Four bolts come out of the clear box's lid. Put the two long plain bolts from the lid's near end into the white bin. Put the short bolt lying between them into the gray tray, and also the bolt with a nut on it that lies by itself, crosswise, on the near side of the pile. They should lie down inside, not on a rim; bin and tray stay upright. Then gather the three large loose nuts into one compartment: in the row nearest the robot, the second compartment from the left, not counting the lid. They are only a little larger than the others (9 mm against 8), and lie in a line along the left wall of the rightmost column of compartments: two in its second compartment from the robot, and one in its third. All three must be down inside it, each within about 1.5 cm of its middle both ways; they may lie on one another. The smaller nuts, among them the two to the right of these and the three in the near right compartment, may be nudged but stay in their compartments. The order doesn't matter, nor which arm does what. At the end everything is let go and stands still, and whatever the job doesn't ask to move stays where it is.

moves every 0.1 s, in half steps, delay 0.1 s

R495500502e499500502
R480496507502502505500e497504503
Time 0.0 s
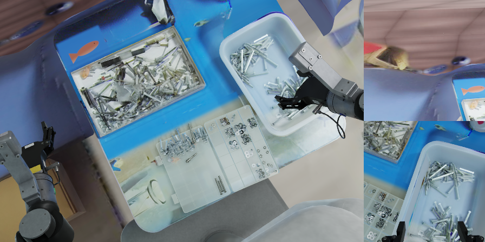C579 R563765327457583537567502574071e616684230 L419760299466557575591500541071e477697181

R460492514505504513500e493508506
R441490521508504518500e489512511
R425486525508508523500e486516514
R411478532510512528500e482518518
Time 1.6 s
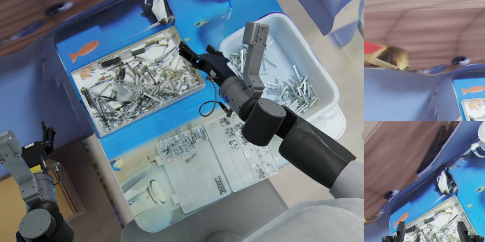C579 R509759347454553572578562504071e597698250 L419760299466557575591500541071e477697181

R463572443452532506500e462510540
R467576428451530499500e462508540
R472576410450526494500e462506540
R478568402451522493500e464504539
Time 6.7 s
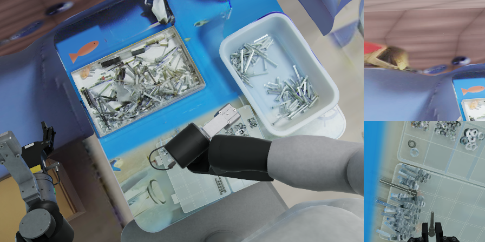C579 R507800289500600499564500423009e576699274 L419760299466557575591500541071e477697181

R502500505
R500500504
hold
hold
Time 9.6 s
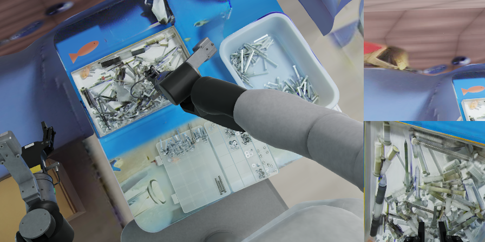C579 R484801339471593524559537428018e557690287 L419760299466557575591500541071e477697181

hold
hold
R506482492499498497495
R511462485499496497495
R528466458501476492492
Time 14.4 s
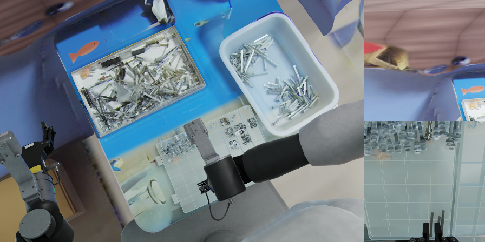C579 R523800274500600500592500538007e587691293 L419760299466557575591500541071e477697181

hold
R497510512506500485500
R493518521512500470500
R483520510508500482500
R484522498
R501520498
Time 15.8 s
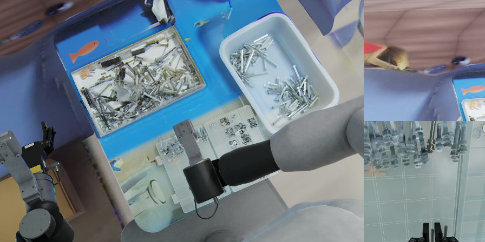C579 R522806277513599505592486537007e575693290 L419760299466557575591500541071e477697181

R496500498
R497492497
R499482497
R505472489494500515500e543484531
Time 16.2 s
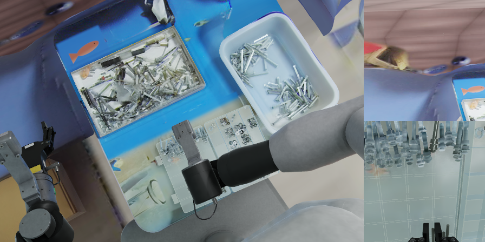C579 R521805276513599505592486537007e576692291 L419760299466557575591500541071e477697181

R512466481488500530500e580474542
R521480491492498518500
R515494500
hold
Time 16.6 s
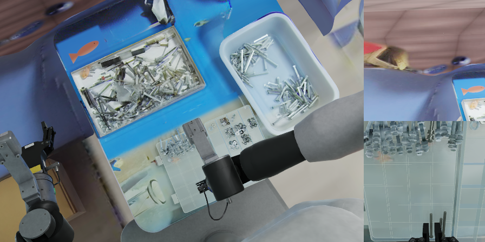C579 R522800274500600500593500538007e585689296 L419760299466557575591500541071e477697181

hold
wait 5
R502510496500498500500
R502520494500494500500
R502524494
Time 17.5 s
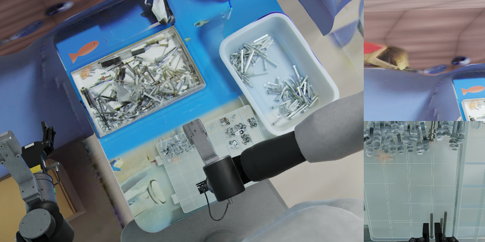C579 R522801274500600500592500539007e585689296 L419760299466557575591500541071e477697181

R498522495
R497520497
R499518497
R499510497
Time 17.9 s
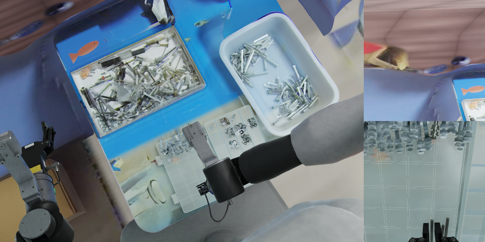C579 R523806274500600500592500540007e583690294 L419760299466557575591500541071e477697181

R499504497
R497502497500500500495
R497502497500500500495
hold
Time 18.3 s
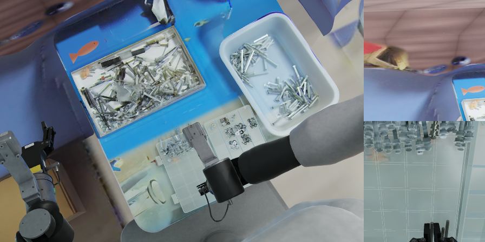C579 R523807274500600500592500540004e583691294 L419760299466557575591500541071e477697181

hold
hold
R500492500500500500505
R500482500
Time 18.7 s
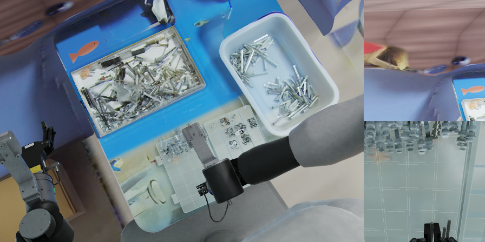C579 R522807273500600500591500540003e583691294 L419760299466557575591500541071e477697181

R501468503
R500460506
R497472507
R499490508
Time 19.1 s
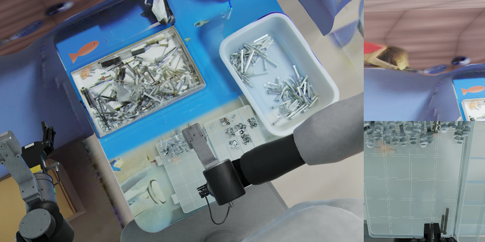C579 R523802272500600500591500541004e585690295 L419760299466557575591500541071e477697181

R501498509
R501498509
R500498506
R500498506
R500500506
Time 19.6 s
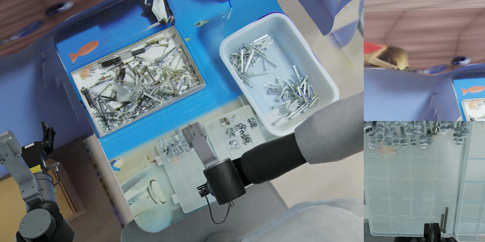C579 R523800272500600500591500541004e585689296 L419760299466557575591500541071e477697181

R500500504
hold
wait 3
R513492516
R524484532
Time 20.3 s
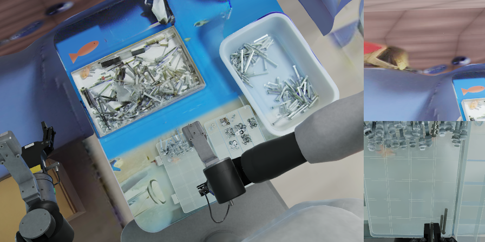C579 R523800273500600500591500540004e586689297 L419760299466557575591500541071e477697181

R542474554
R552466567
R564460585
R567456589
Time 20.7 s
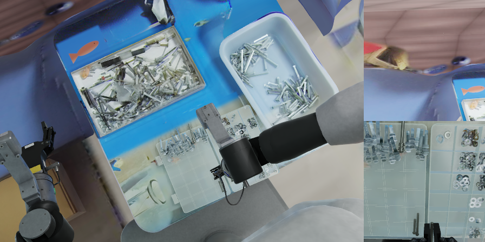C579 R532795284500600500591500540004e595682303 L419760299466557575591500541071e477697181

R571458595
R571462595
R574476598
R576486599
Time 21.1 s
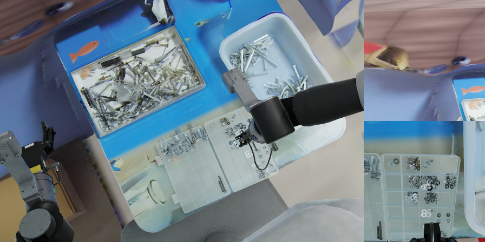C579 R544788300500600499591500541004e607671308 L419760299466557575591500541071e477697181

R580498600
R579504602
R577518597
R576528594
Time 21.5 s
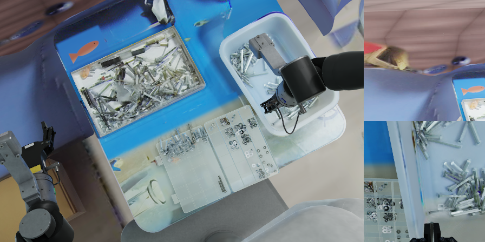C579 R560787321499600499591501541004e615663310 L419760299466557575591500541071e477697181

R557550565
R538568540
R510564506
R503552493
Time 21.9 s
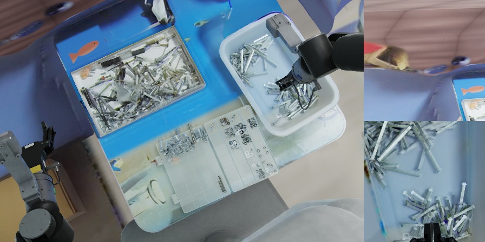C579 R570797335499600501592500540004e612665311 L419760299466557575591500541071e477697181

R499528491498500499514
R501512492498500499506
R500504494
R499502493
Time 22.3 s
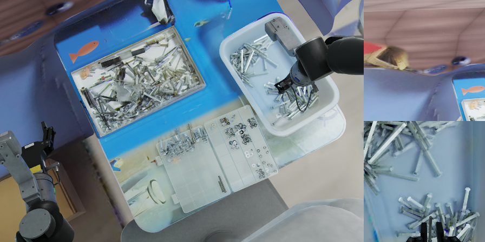C579 R570801334500600501592500540010e609668310 L419760299466557575591500541071e477697181

R499502493
R499502493
R499502493
R500502496
hold
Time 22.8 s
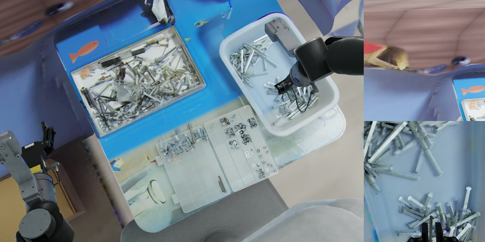C579 R570802334500600500592500540009e609668310 L419760299466557575591500541071e477697181

hold
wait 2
R501476498
R499452497
R483430484
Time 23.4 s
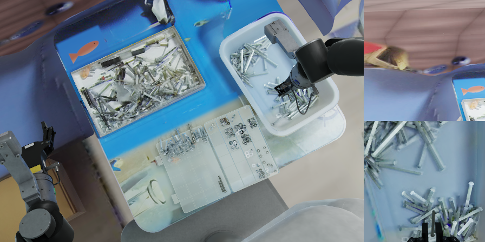C579 R570799332500600499592500540009e610667310 L419760299466557575591500541071e477697181

R466422466503500499500
R440444432503500497500
R426468413504500495500
R415486393502500496500
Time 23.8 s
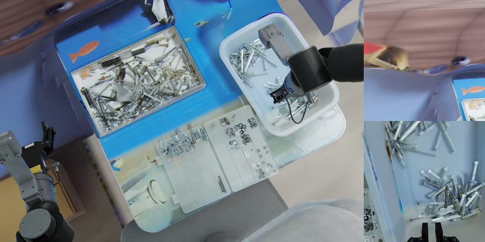C579 R563787323504600502592496539009e614663310 L419760299466557575591500541071e477697181

R414494389501500498500
R417508387500500496500
R421518389500500496500
R422532392500500496500
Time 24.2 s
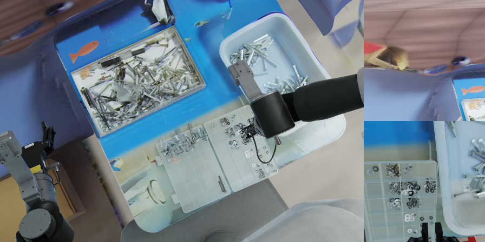C579 R547787302508600504592492538009e605672308 L419760299466557575591500541071e477697181

R428544397502500494500
R433544405502500496500
R441540413500500496500
R456530438
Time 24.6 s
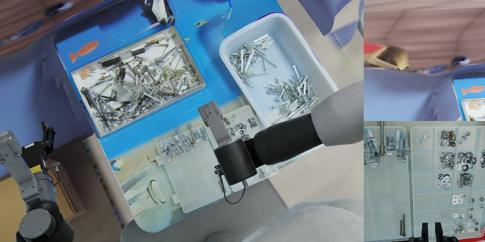C579 R533795283511599505592488538009e591685301 L419760299466557575591500541071e477697181

R467522454501500498500
R486512481
R496502494
hold
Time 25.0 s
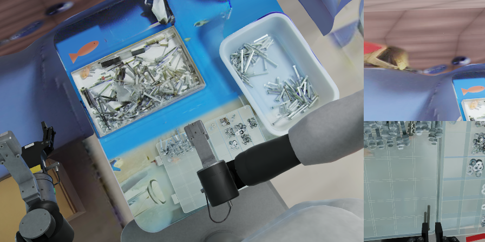C579 R528799275512599505592487538009e583690296 L419760299466557575591500541071e477697181

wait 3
R491516516
R482530527
R483530519
R491524507
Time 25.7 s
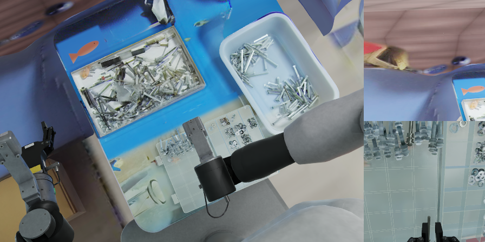C579 R527803278513599505592486537009e581690295 L419760299466557575591500541071e477697181

R496518498
R499514497
R499508497
R499504497e489496506
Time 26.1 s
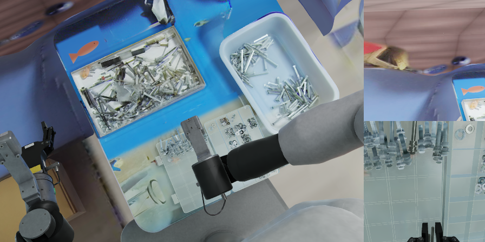C579 R526806279513599505592486537009e578691294 L419760299466557575591500541071e477697181

R498502495e489496506
R491498501
R492498499
R492500499
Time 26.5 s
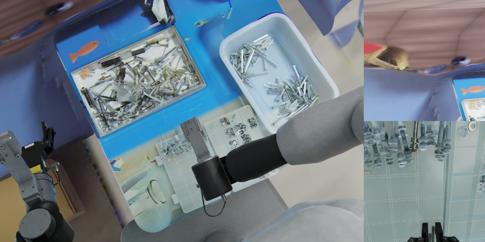C579 R526806278513599505592486538009e577691294 L419760299466557575591500541071e477697181

R494500500
R494500500
R496492500
R497482501
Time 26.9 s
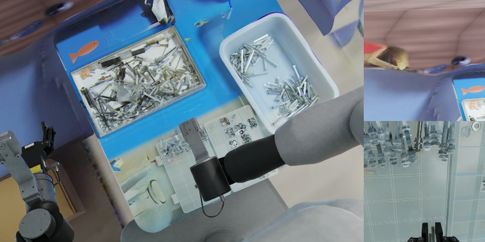C579 R525806278513599505592486538009e577690295 L419760299466557575591500541071e477697181

R504472495494500515500
R510466491488500530500e578470541
R518478499492502518500e555476529
R514492504
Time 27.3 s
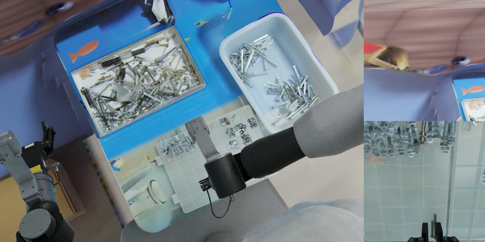C579 R525801276501600500593499538009e585688299 L419760299466557575591500541071e477697181

hold
hold
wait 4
R496510509500492500500
R491520516500486500500
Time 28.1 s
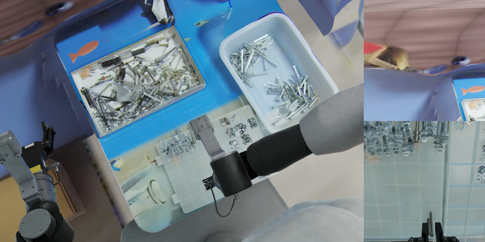C579 R526801276500600500592500539009e586687300 L419760299466557575591500541071e477697181

R492524514500492500500
R496522505
R501520498
R500518494
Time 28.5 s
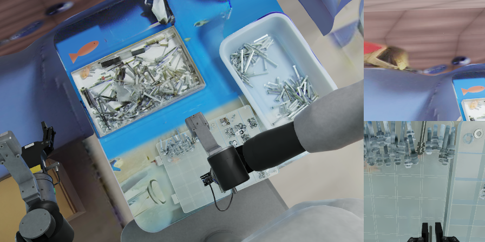C579 R525805279500600500591500542009e584687300 L419760299466557575591500541071e477697181

R500512494
R500506494
R500502494501498498495
R500502494500498500495
